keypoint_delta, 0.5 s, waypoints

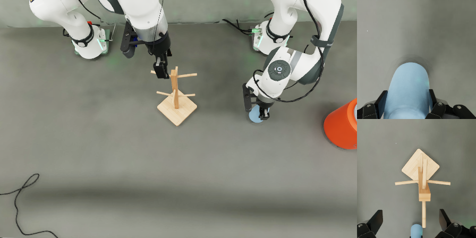R -57 633 429, 16 99 -1, 9 0 100, 89. L 358 951 393, 14 99 2, -1 -2 100, 67. Camera 1052, -3 94 35, 100 3 0

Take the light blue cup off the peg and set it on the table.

R503492495498501499497498508 L503523503498502457498499538
